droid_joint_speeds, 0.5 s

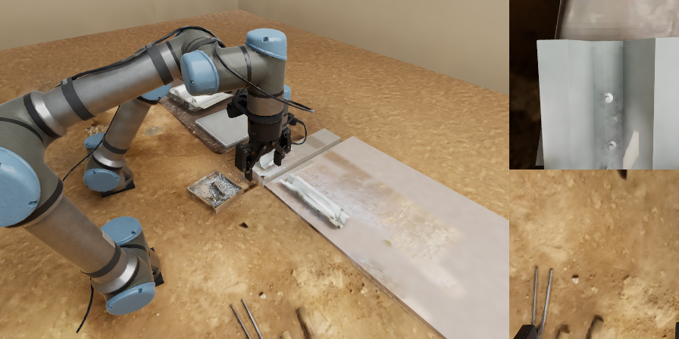R joints -93 -77 -88 -105 89 -104, 371 -409 429, 0 0 -100, 98 19 0, 87. L joints -99 -126 -78 -68 90 -32, 672 14 92, -1 0 -100, 39 -92 0, 78. Camera 93 -893 909, 35 68 -65, 89 -46 1

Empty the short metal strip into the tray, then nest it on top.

[0.00, 0.00, 0.00, 0.00, 0.00, 0.00, 0.00, 0.02, 0.41, -0.64, 0.23, 0.02, 0.81, 0.56]
